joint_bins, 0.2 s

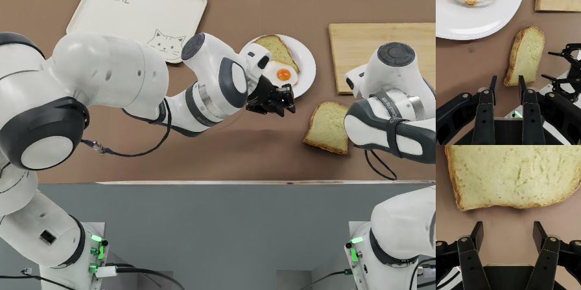R joints 13 -35 -1 -174 -8 136 -51, 270 -356 30, -4 -9 -100, 94 -34 0, 63. L joints -40 11 -24 -128 -72 162 10, 315 -155 80, -4 -67 -74, -4 -74 67, 31. Camera -211 16 1063, 40 1 -92, 0 -100 -1

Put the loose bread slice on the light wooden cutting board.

128 128 128 128 128 128 128 184 128 128 128 128 128 128 128 88
